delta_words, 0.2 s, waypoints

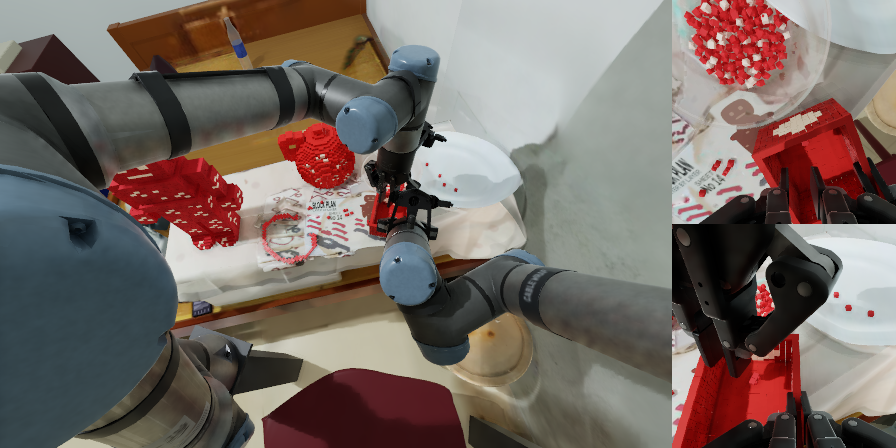R 92 584 308, 15 74 66, 97 2 -24, 7. L 48 559 357, -12 98 -16, 78 -1 -63, 21. Camera 654, -12 88 47, 99 14 0

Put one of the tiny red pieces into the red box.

R right 0 tipaway 0 close 7 L left 2 up 12 tipaway 0 close 1
